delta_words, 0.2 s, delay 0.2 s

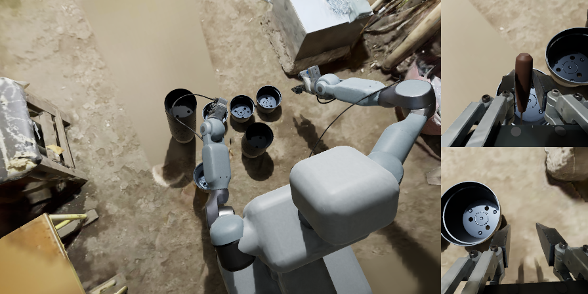R 403 1309 712, -20 88 43, 91 1 42, 34. L -1 1279 607, 9 68 73, 91 24 -34, 21. Camera 1502, 0 96 28, 100 0 0

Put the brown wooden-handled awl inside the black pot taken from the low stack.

R right 0 open 1 L left 7 down 6 away 14 ccw 3 tipright 3 close 21
